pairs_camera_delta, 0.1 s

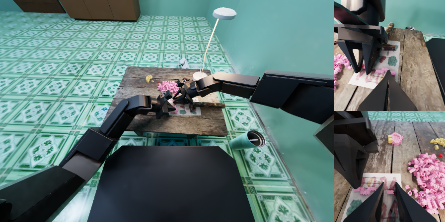R 45 -61 527, -79 33 51, -3 -86 50, 26. L 35 -9 484, 85 12 51, 17 86 -48, 0. Base. Camera 439, 1 -50 -86

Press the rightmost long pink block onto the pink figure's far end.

R: position x=+2 y=+2 z=+1 rotation rx=-0.1 ry=+0.0 rz=+0.0 grip=+1 | L: position x=+0 y=+0 z=+0 rotation rx=+0.1 ry=+0.0 rz=+0.0
